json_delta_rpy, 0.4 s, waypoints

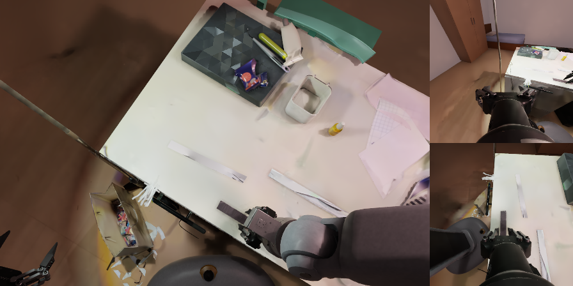R 313 -104 16, 20 28 -94, 84 -55 1, 31. L 297 343 155, 77 -21 -60, -27 -96 -1, 102. Camera 303 -30 890, 23 -1 -97, -5 -100 0

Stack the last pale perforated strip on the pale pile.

{"right": {"position": {"x": 38.7, "y": 13.4, "z": 18.5}, "rotation": {"roll": 0.2, "pitch": 0.3, "yaw": -0.5}, "grip": 0.30}}
